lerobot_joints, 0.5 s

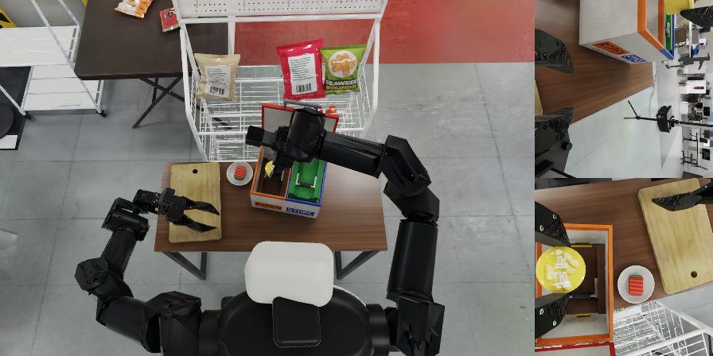R joints -104 -15 99 -82 -71 69 30, 496 21 221, 5 23 -97, 97 -23 0, 55. L joints -32 53 -51 -64 36 -27 -85, 362 222 109, -20 -89 -41, -98 22 0, 47. Camera 9 43 1347, 38 0 -93, -3 -100 -1
{"right_j1.pos": -104.3, "right_j2.pos": -15.0, "right_j3.pos": 99.5, "right_j4.pos": -82.4, "right_j5.pos": -70.5, "right_j6.pos": 69.1, "right_j7.pos": 29.6, "right_grip.pos": 58, "left_j1.pos": -31.9, "left_j2.pos": 53.3, "left_j3.pos": -50.8, "left_j4.pos": -63.6, "left_j5.pos": 36.3, "left_j6.pos": -27.2, "left_j7.pos": -84.8, "left_grip.pos": 50}

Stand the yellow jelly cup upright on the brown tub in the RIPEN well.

{"right_j1.pos": -99.0, "right_j2.pos": -16.1, "right_j3.pos": 101.1, "right_j4.pos": -82.7, "right_j5.pos": -68.9, "right_j6.pos": 65.5, "right_j7.pos": 26.3, "right_grip.pos": 51, "left_j1.pos": -31.9, "left_j2.pos": 53.3, "left_j3.pos": -50.8, "left_j4.pos": -63.6, "left_j5.pos": 36.3, "left_j6.pos": -27.2, "left_j7.pos": -84.8, "left_grip.pos": 51}
